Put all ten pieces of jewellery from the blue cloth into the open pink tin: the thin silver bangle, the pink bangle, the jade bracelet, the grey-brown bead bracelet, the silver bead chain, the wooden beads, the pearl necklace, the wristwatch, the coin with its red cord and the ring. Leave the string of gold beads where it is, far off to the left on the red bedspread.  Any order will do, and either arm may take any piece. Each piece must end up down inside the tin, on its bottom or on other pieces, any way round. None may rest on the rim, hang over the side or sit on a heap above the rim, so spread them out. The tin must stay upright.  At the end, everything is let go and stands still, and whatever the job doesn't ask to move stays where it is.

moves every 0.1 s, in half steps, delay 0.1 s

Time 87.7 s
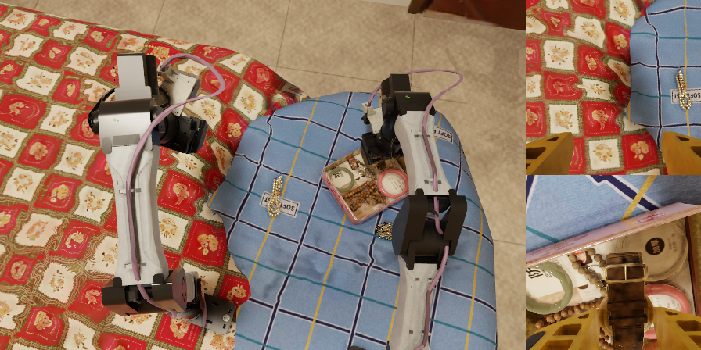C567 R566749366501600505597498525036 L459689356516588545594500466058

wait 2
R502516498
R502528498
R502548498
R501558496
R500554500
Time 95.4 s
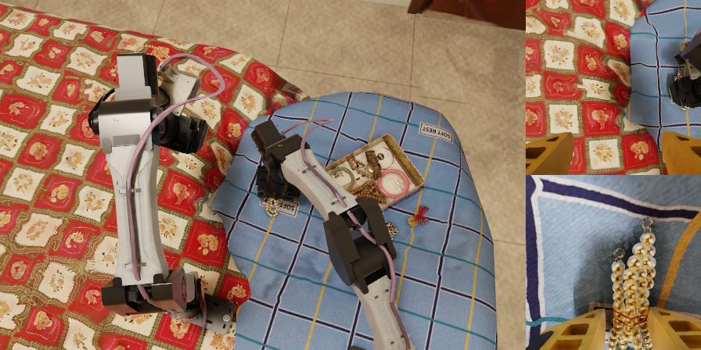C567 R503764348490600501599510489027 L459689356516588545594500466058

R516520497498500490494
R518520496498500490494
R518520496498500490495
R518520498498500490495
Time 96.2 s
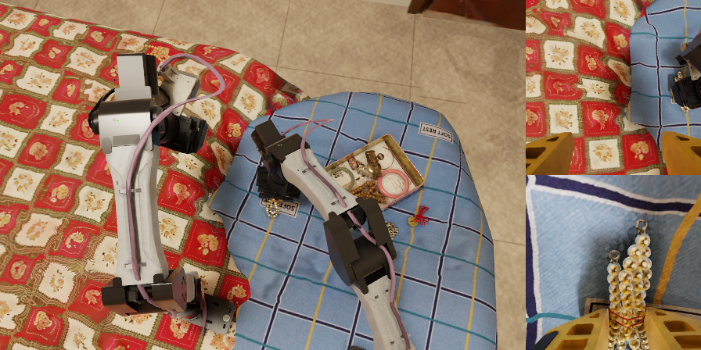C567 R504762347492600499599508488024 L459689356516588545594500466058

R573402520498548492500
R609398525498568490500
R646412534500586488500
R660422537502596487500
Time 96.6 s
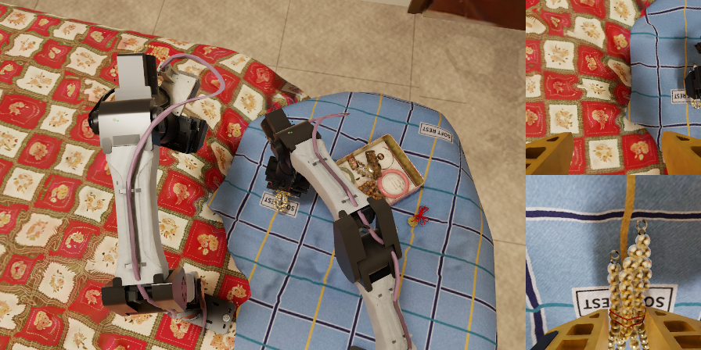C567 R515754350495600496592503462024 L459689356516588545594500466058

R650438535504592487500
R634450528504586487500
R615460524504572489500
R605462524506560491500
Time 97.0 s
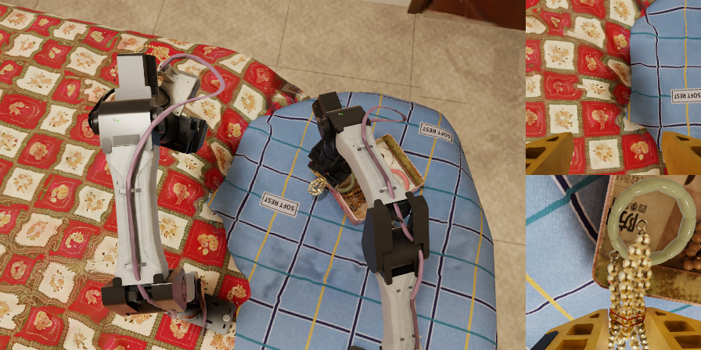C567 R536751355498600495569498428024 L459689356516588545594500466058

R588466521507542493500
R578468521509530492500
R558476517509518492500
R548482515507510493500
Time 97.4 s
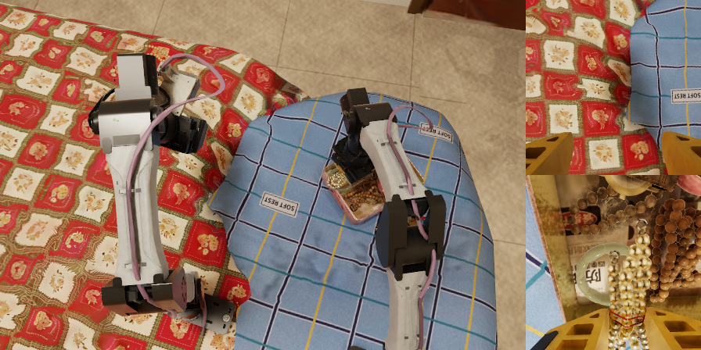C567 R548751357499600494552496415024 L459689356516588545594500466058

R531482514507504494500
R520482510507502494500
R516482509507500494500
R514482509507500494500
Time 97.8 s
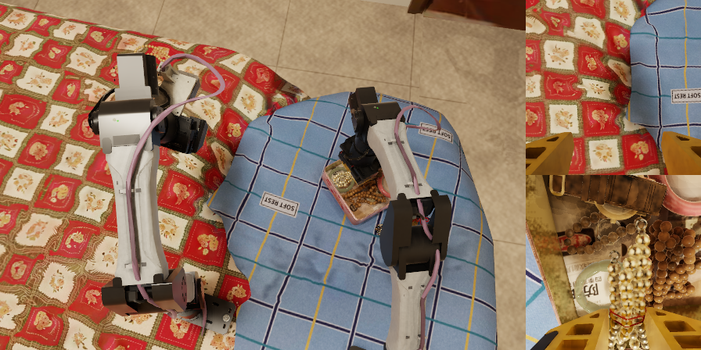C567 R551751359499600496549497413024 L459689356516588545594500466058

R516482507505500495500
R515482505505500495500
R515482505505500493500
R515482505505500495500
R515482505505500493500
R515482505503500495500
R515482505503500495500
R515482505503500495500
R515482505503500495500
R515482503503500495500
R515482503503500495500
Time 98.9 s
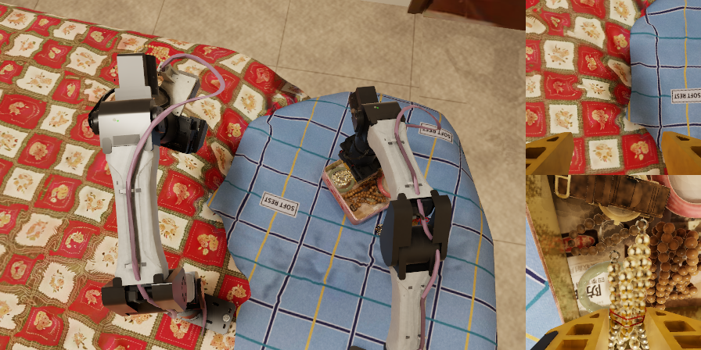C567 R551751359499600496549497413024 L459689356516588545594500466058

R513486502503500495500
R509486502
R507486503
R507486503
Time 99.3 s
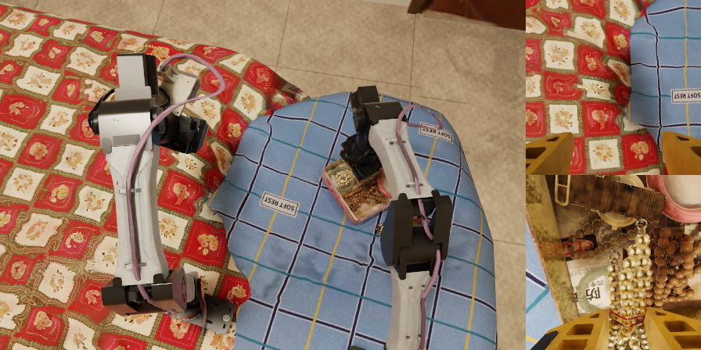C567 R552751359500600496549497413024 L459689356516588545594500466058

R507486503
R507486503
R507486503
R505488503
R502488502
R500490502
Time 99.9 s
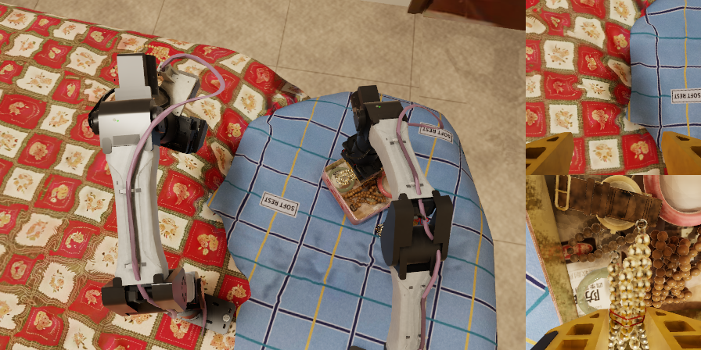C567 R553751359501600497549496413024 L459689356516588545594500466058

R500490500
R500490502
R500500500
R500510500
R500518500
R500524498
R500526498
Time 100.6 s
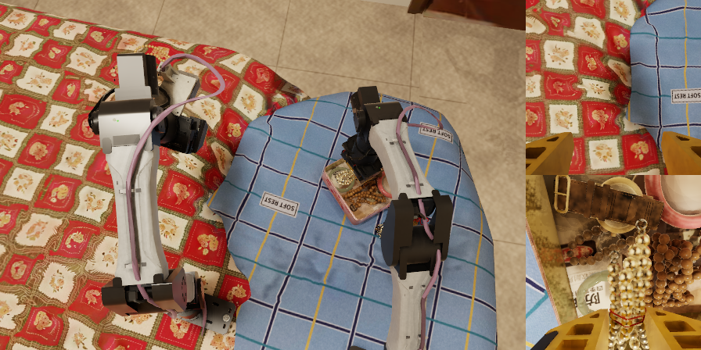C567 R553752359502600497549496413024 L459689356516588545594500466058

R500530500
R500528500
R500528500
R500524500
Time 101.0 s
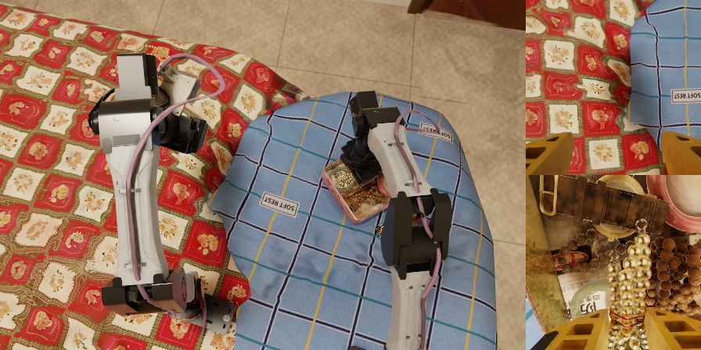C567 R553756359502600497549496413024 L459689356516588545594500466058

R500520500
R500514500502498500514
R500510500502500500511
R500510498500500500506
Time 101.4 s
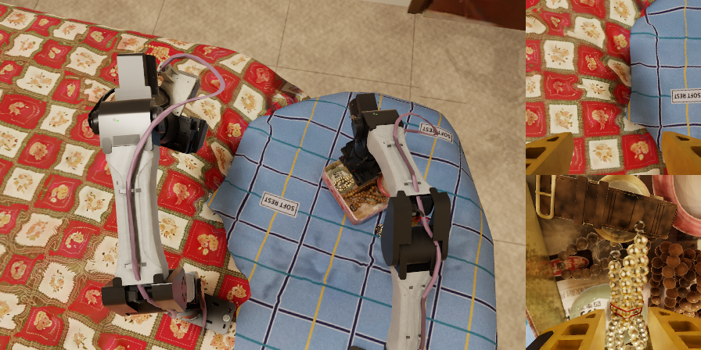C567 R553757359502600498549498413035 L459689356516588545594500466058

R499510496
R499510494
R499510494
R499490494498498500500
R501474494498496500500
R508442478500472500500
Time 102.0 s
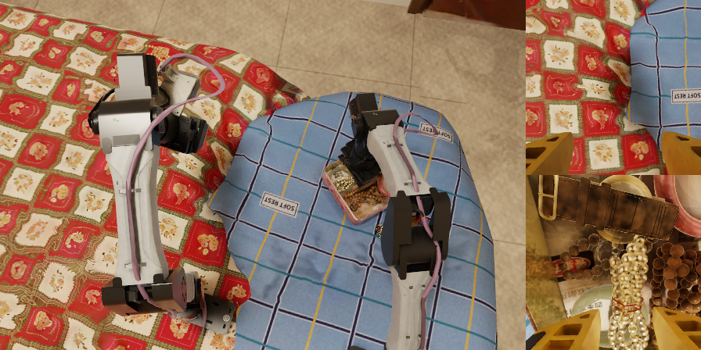C567 R553757359502600498549497413035 L459689356516588545594500466058

R514416467502446500500
R529414439502416500534
R538426415500396498534
R545464397495382497518
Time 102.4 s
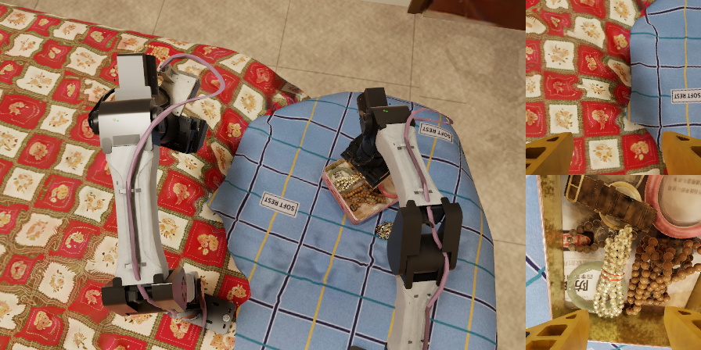C567 R557743353502600501573499432068 L459689356516588545594500466058

R543490400493376497500
R540514406496372499500
R540524416500368500500
R536542427502374502500
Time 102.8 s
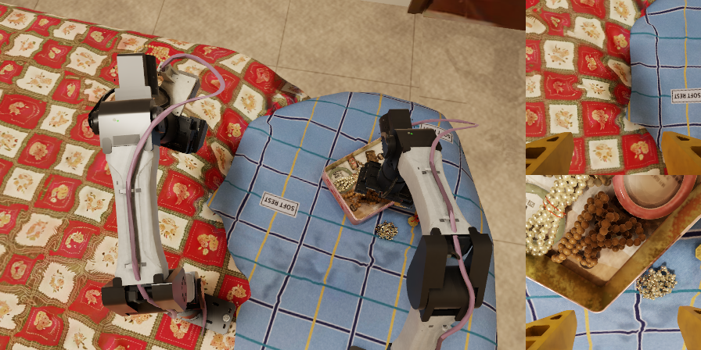C567 R564742337503600497597497475068 L459689356516588545594500466058

R531556441506380501500
R520570465506402501500
R509576484507420503500
R501564506509448502500
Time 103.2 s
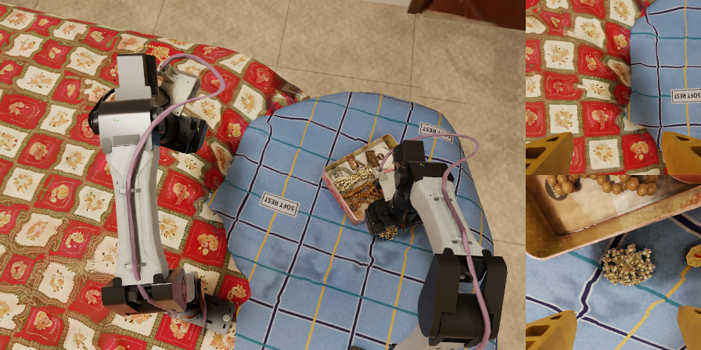C567 R570751324504600497595497531068 L459689356516588545594500466058

R498556513509468504500
R496540511507482503500
R495532505503490504500
R491528498499494504500
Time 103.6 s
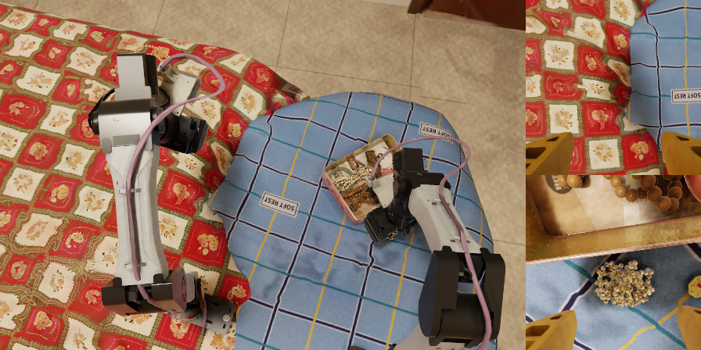C567 R570755326504600503591495542068 L459689356516588545594500466058

R493526493497496505500
R492526489495498505500
R491526487493498506500
R491526487493498506500
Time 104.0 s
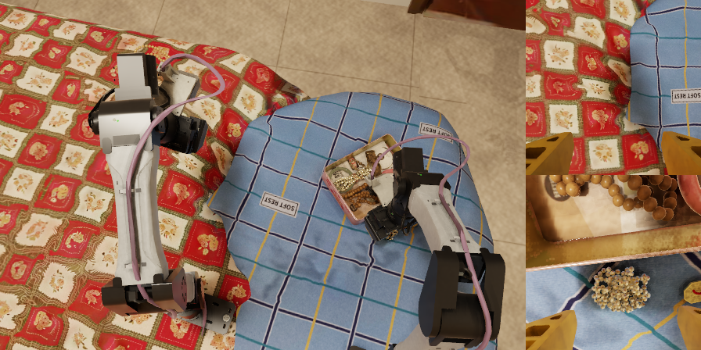C567 R571755327504600504590494543068 L459689356516588545594500466058

R491526487493498506500
R491526487493498506500
R491526487493498504500
R491526487493498504500
R493524487495500503500
R494518489
R494516491
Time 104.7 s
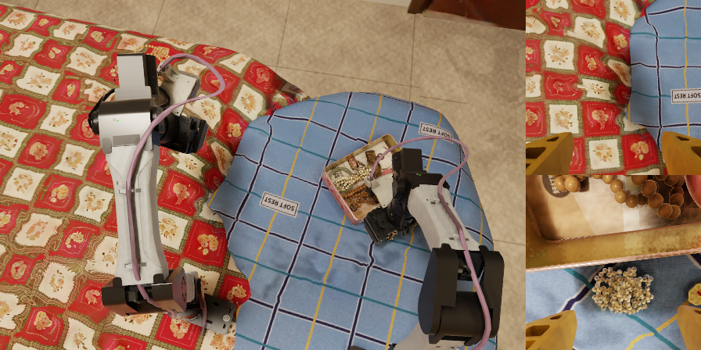C567 R570756326504600503590495543068 L459689356516588545594500466058

R494514493
R494514493
R494514493
R494514493
R494514493
R494514493
R494514493
R494512493
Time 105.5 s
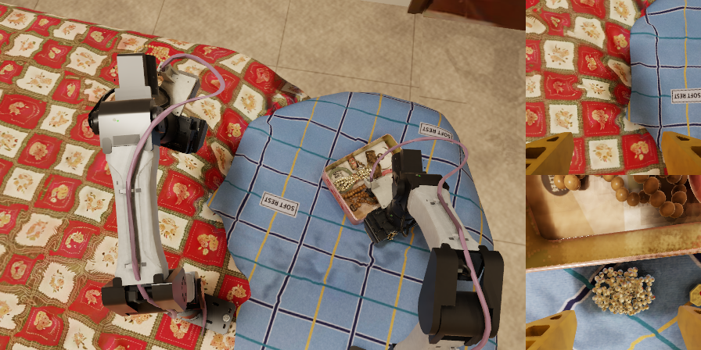C567 R570757326504600503590495543068 L459689356516588545594500466058

R493510495
R493506497
R494504499
R494504499
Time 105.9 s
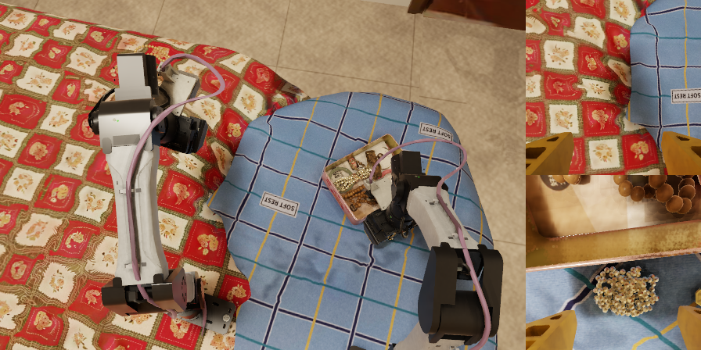C567 R570758325504600502590495543068 L459689356516588545594500466058

R493514497
R493524497
R493532497
R494532501
R495530505
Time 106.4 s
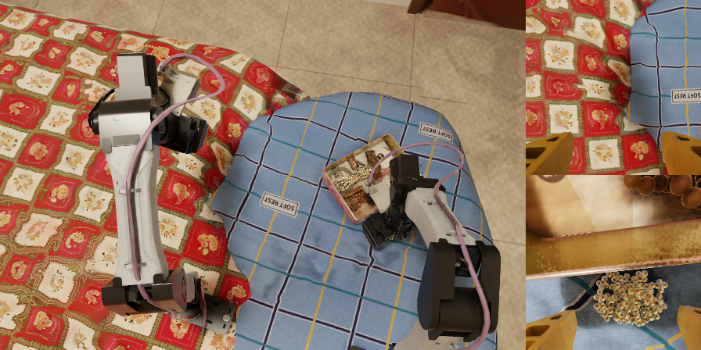C567 R570762324504600500590496544068 L459689356516588545594500466058

R495528507
R495524507
R497520505
R497516505503500504495
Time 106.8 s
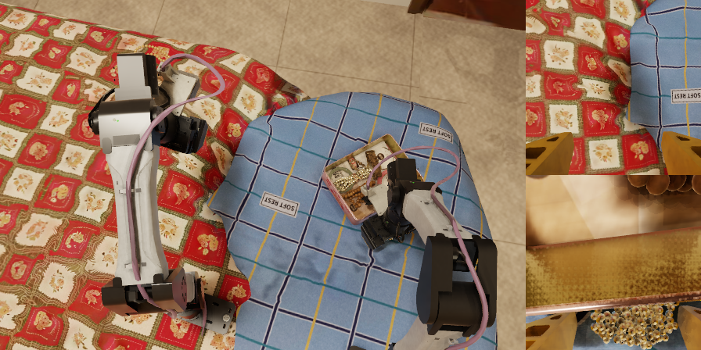C567 R570765324504600501590496543068 L459689356516588545594500466058

R496516503500500502495
R498514500500500502494
R497514496498500500494
R499514496498500500494
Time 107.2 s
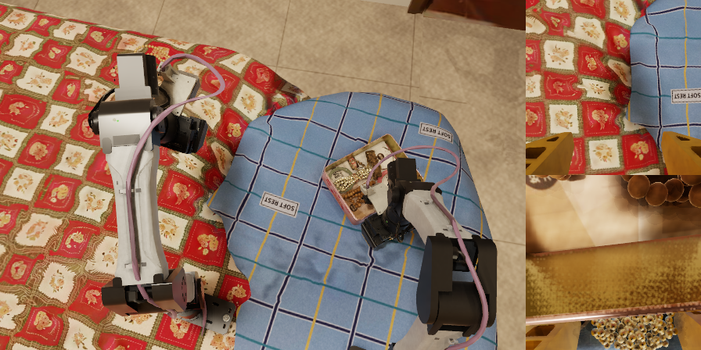C567 R570765325503600502590496543060 L459689356516588545594500466058

R499514494498500500494
R499514494496500501494
R498514492496500499494
R498514492496500499494
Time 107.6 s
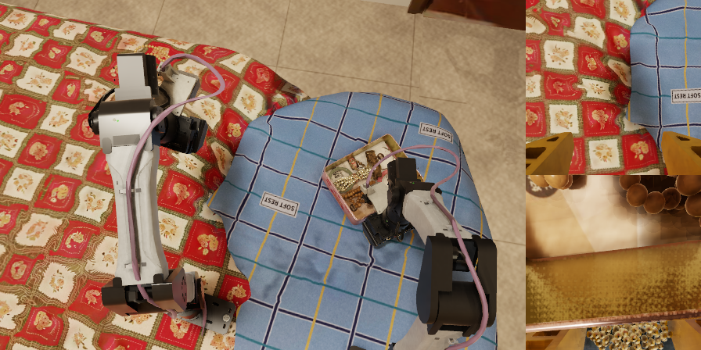C567 R570765326502600503590496543052 L459689356516588545594500466058

R500514492496500499494
R502514491496500499494
R502512489496500499495
R500514490496500499495
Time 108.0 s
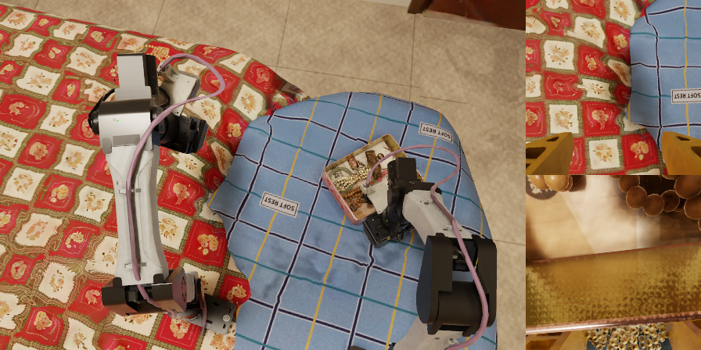C567 R570765326502600504590496543051 L459689356516588545594500466058

R500486490496500499507
R500458492
R503428493
R504398501
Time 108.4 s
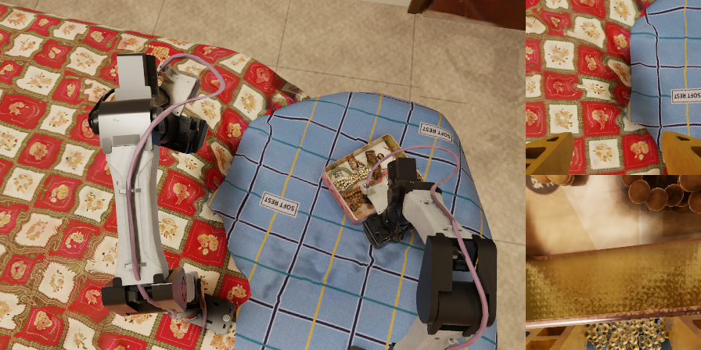C567 R570765325502600501590498543051 L459689356516588545594500466058

R507372535
R511360553504500499500
R515392573
R520432578494498501500
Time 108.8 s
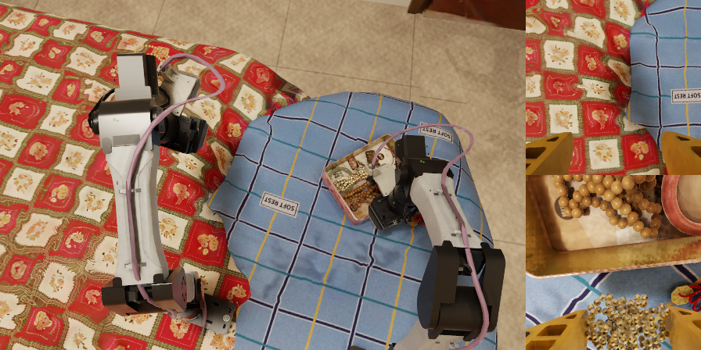C567 R570747333503600505590496543051 L459689356516588545594500466058

R520486567486498503500
R518510560484498503500
R513516544488498502500
R508514541
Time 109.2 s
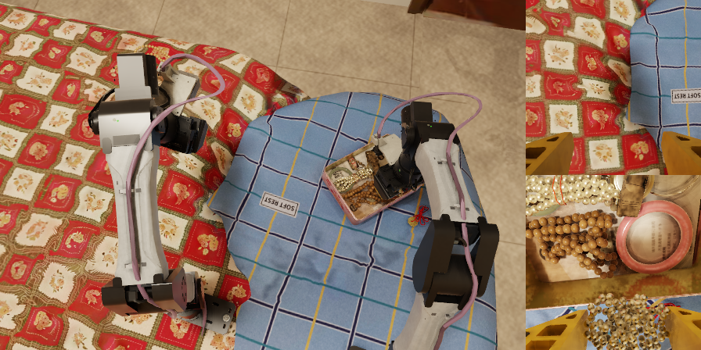C567 R573745347502600502590497543051 L459689356516588545594500466058

R505516524
R503518514
R504510507
R504502507
